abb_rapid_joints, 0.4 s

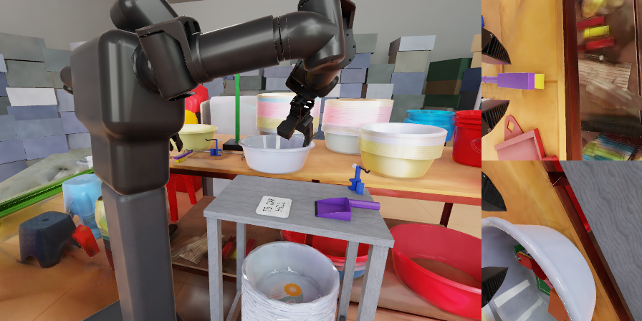R joints -113 -57 119 -99 44 -27 24, 565 -192 167, 54 36 -76, -17 93 33, 64. L joints -83 101 -103 -141 -54 -10 -64, 335 375 75, 45 21 -87, -42 91 0, 43. Camera -275 -706 360, 68 68 -28, 71 -71 0
T_ROB_R: MoveAbsJ [-113.4,-57.3,118.7,-99.2,44.4,-26.9,23.7], vmax, fine, tool0;
T_ROB_R: g_MoveTo 64.3;
T_ROB_L: MoveAbsJ [-83.4,100.6,-103.3,-141.4,-54.5,-9.8,-64.4], vmax, fine, tool0;
T_ROB_L: g_MoveTo 43.1;

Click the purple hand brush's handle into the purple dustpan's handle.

T_ROB_R: MoveAbsJ [-112.9,-68.9,120.1,-103.5,41.1,-25.2,24.3], vmax, fine, tool0;
T_ROB_R: g_MoveTo 49.3;
T_ROB_L: g_MoveTo 44.3;
